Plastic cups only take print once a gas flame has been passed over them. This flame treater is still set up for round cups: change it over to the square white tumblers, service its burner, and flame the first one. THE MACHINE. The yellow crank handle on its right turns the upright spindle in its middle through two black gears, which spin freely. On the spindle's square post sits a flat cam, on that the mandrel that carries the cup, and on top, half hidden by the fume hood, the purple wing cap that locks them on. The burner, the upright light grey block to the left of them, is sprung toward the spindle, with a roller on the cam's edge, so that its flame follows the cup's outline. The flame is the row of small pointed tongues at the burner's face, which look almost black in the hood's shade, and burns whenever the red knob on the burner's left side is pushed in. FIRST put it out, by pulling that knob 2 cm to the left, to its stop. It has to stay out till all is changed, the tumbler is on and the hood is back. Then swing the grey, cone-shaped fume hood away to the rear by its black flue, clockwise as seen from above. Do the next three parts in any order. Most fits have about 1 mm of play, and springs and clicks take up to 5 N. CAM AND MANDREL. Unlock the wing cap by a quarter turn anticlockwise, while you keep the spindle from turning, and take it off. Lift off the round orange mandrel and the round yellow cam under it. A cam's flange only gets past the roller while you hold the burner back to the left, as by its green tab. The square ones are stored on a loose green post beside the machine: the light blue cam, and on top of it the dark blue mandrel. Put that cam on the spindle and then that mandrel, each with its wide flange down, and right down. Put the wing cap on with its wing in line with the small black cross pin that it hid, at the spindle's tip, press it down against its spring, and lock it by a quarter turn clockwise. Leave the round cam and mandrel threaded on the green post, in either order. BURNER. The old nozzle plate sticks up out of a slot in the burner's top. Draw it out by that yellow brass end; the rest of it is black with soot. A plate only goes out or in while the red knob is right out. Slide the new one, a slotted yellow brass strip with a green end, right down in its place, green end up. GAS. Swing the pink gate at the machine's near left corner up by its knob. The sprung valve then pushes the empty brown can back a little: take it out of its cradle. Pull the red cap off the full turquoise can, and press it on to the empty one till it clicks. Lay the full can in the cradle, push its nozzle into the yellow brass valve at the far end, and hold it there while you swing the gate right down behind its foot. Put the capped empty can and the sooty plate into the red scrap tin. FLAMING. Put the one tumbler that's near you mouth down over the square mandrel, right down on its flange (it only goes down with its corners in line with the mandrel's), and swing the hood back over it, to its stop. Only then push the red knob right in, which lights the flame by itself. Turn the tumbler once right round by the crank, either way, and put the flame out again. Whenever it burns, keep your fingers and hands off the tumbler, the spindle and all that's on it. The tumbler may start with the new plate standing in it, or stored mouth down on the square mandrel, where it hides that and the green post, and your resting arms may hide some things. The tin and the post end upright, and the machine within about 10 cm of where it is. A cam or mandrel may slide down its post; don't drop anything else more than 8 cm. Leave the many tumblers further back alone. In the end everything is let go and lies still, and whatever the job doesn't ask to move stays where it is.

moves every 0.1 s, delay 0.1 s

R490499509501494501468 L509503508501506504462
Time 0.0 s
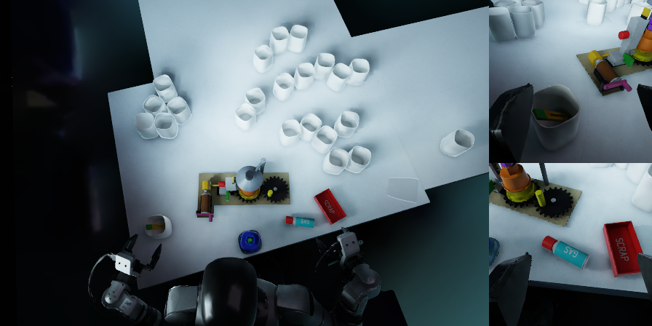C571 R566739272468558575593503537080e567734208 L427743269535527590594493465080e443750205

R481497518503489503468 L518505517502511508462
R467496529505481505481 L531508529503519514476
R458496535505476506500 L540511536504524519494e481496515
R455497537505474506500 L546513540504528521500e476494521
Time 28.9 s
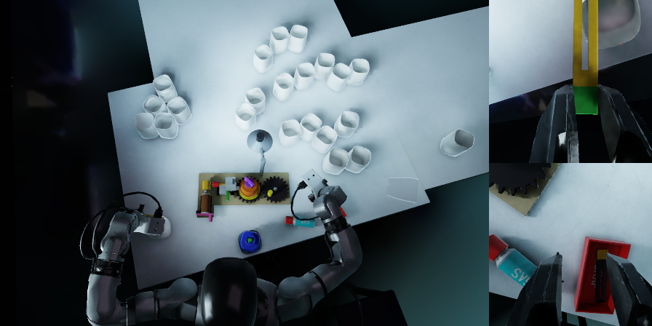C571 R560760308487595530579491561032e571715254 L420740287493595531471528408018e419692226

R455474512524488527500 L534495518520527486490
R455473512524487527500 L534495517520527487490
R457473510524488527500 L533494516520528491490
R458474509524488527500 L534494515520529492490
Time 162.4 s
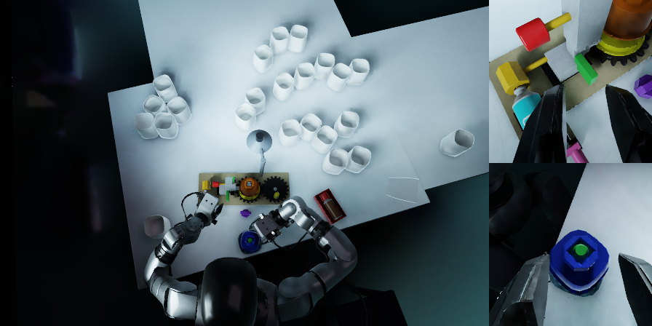C571 R509759271436565459445499584051e569720256 L479766304541564565584500446030e433746244

R495515497
R495515497
R495516496
R495516495
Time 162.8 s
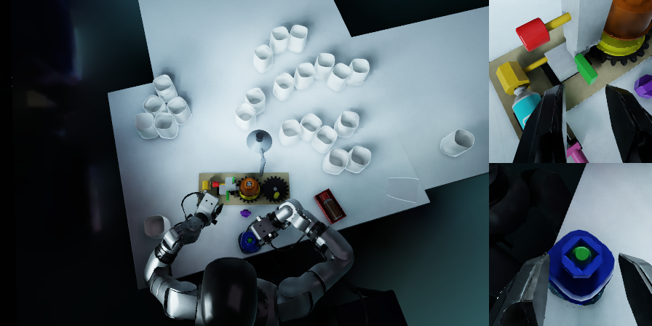C571 R506764270436565458444499583051e567723256 L479766304541564565584500446030e433746244

R495516496
R497511497500499499460
R499506498500499499460
R501502499500499499463
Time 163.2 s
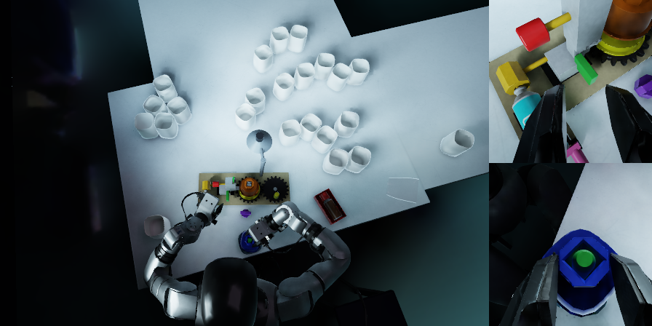C571 R505768269436565458444499583036e566725256 L479766304541564565584500446030e433746244

R500502499500500499467
R500502499500500499467
R500502499500500499467
R500494499
R500486499
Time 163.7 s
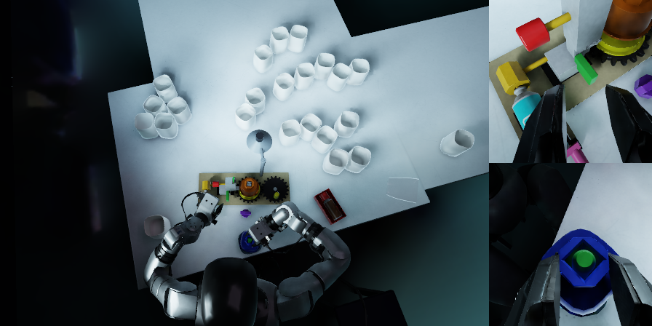C571 R505768269437565458444499583034e566725256 L479766304541564565584500446030e433746244

R500479499
R498473499
R498471500
R497470500
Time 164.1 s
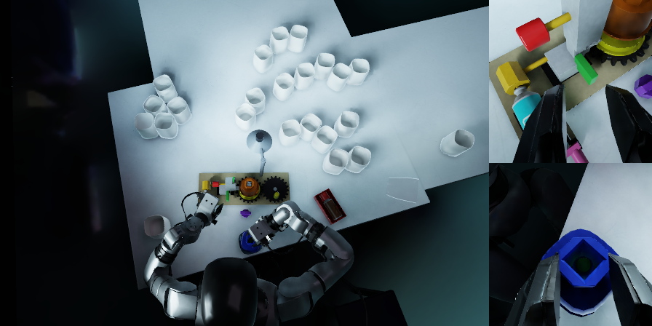C571 R505762268438566458445500583034e568722256 L479766304541564565584500446030e433746244

R497471500
R498471500
R498480500
R499488500
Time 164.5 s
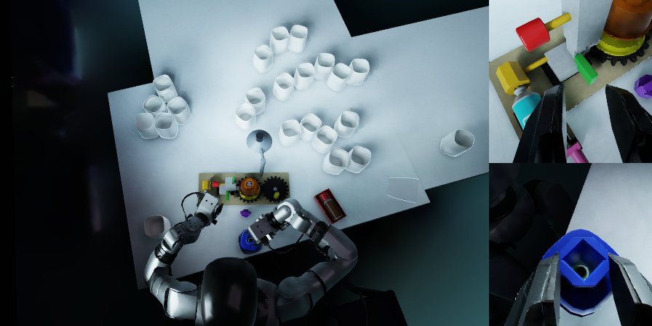C571 R505753268438566458445500583034e569717257 L479766304541564565584500446030e433746244

R499494501
R499494501
R499495501
R499495502
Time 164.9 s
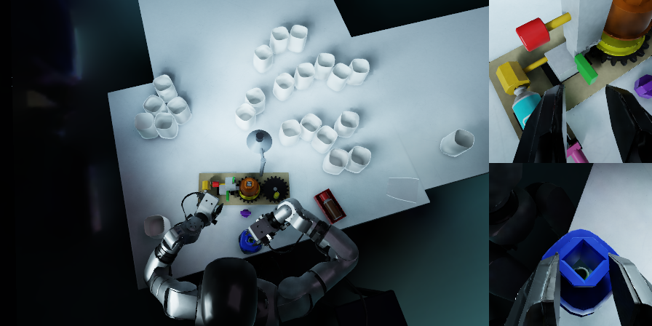C571 R505753268437565458444500583034e569717257 L479766304541564565584500446030e433746244

R499496502
R499498501
hold
hold
